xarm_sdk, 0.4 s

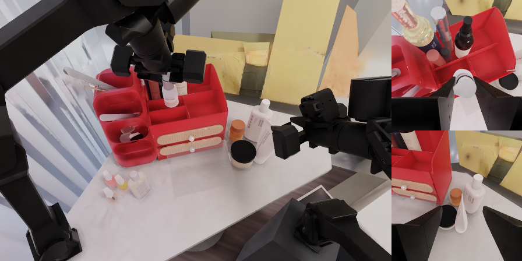R 205 -242 205, 74 34 -58, 41 -91 -1, 59. L 290 40 284, 46 -9 -88, -20 -98 0, 21. Camera -101 -10 571, 63 -3 -78, -5 -100 0
right.set_servo_cartesian([204.7, -242.4, 204.5, -178.7, -54.4, 23.2])
right.set_gripper_position(584)
left.set_servo_cartesian([290.1, 40.3, 283.5, -179.9, -28.1, -11.7])
left.set_gripper_position(206)

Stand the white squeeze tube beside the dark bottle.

right.set_servo_cartesian([204.9, -242.4, 204.5, -178.8, -54.3, 23.1])
right.set_gripper_position(582)
left.set_servo_cartesian([320.0, 29.7, 278.7, -179.8, -28.2, -12.4])
left.set_gripper_position(96)
